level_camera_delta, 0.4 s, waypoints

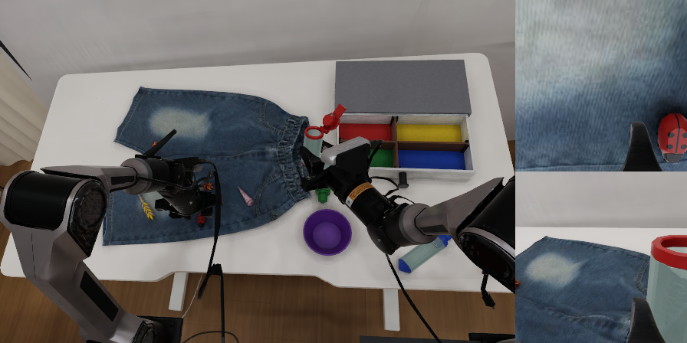R 15 679 357, -53 23 82, 84 30 45, 35. L -252 815 284, 1 100 0, 100 -1 3, 43. Camera 856, -13 90 42, 99 14 0

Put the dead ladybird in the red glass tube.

R500500500500500500465 L500515501500500500501
